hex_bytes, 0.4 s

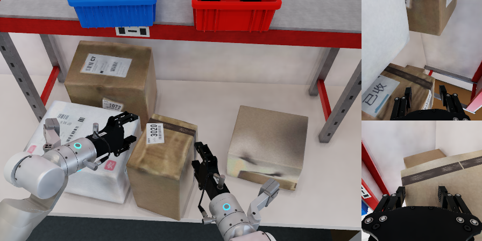R 39 663 409, -32 24 92, -9 96 -28, 50. L -114 635 467, 54 45 71, 13 -88 46, 50. Camera 868, 0 79 61, 100 0 0

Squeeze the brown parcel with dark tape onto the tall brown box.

8018008018038037F90297808038268008008004F0
